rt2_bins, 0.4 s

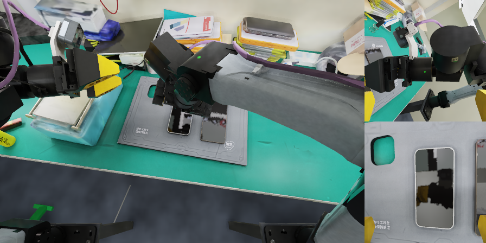R 338 -3 122, 39 10 -91, -16 -97 -17, 93. L 303 129 275, 25 -95 -17, -43 -26 87, 92. Camera 61 -2 566, 44 0 -90, 0 -100 0

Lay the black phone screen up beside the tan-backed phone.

0 128 128 129 128 128 128 0 128 128 128 128 128 128 0
